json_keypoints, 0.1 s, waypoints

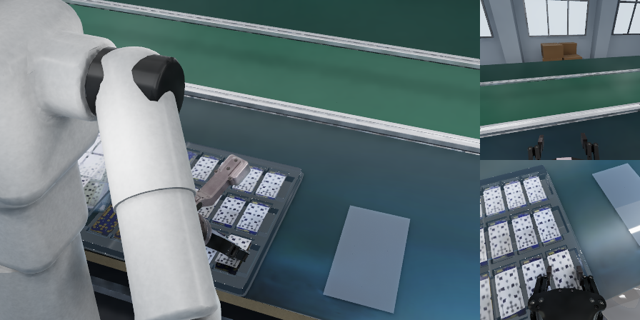R 216 -262 38, 61 -22 -76, -34 -94 0, 46. L 565 237 174, 95 -13 -30, -13 -99 1, 71. Camera -499 -550 830, 74 28 -60, 36 -93 0
{"right": {"points": [143.5, -235.2, 129.5, 227.6, -230.5, 37.8, 204.8, -292.8, 37.7]}, "left": {"points": [451.0, 252.5, 209.6, 558.6, 192.3, 174.3, 570.5, 282.0, 173.8]}}

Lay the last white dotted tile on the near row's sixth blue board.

{"right": {"points": [143.5, -235.8, 127.6, 226.6, -232.6, 35.8, 205.8, -290.7, 35.7]}, "left": {"points": [451.0, 252.5, 209.6, 558.6, 192.3, 174.3, 570.6, 282.1, 173.8]}}
